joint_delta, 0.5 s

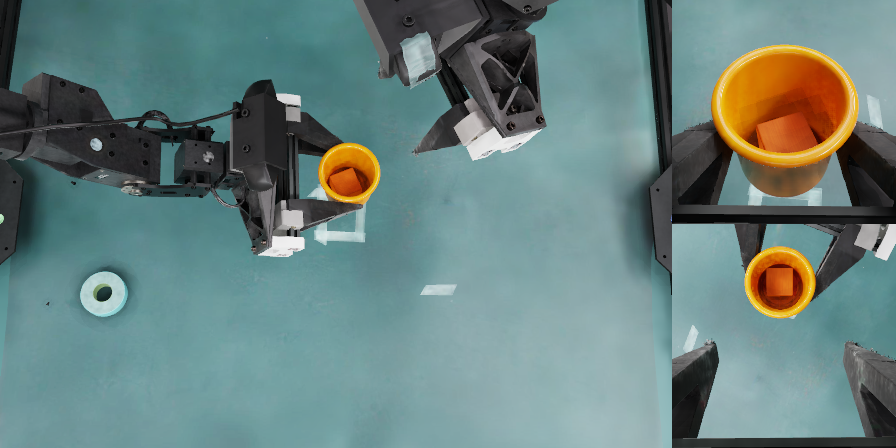R joints -13 -1 1 17 70 -39, 35 -50 286, -18 42 -89, 92 40 0, 64. L joints 2 5 43 -1 -26 0, 16 -9 141, 4 -91 -41, -100 -5 0, 47. Camera -178 10 779, 23 -1 -97, 1 -100 1

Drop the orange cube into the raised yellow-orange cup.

R496491474497532505503 L500500500500500500455
